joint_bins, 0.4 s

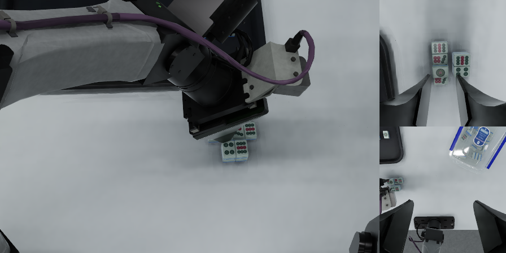R joints -11 85 111 -88 -5 -10, 271 -275 314, 49 0 -87, -1 -100 0, 87. L joints -46 97 58 -26 22 35, 214 -57 44, 0 -54 -84, -100 -6 4, 35. Camera -114 -1 717, 43 -1 -90, 0 -100 1

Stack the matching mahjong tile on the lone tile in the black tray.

128 128 128 128 128 128 255 128 127 128 128 127 128 102
